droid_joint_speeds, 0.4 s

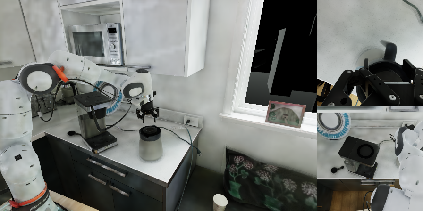R joints -21 9 -9 -109 12 128 121, 575 -298 204, 22 2 -98, 37 -93 6, 69. Camera -283 -719 693, 86 36 -37, 38 -93 -1

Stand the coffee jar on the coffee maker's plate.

[-0.04, 0.11, -0.01, 0.09, 0.10, -0.03, 0.04, 0.21]
